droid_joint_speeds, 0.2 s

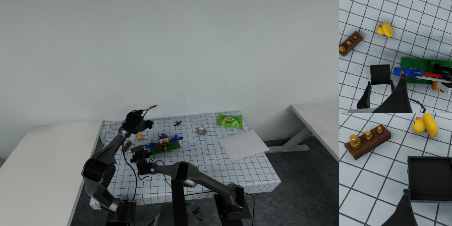R joints 71 151 -117 -58 43 87, 323 219 72, 70 23 -67, 33 -94 2, 56. L joints -23 97 -86 10 62 -43, 392 170 275, 40 -1 -92, 25 -96 12, 68. Camera -113 7 984, 66 -1 -75, -5 -100 -3

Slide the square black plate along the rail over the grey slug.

[0.00, 0.01, -0.01, -0.01, 0.00, 0.00, 0.85, 0.00, 0.00, 0.00, 0.00, 0.00, 0.00, 0.32]
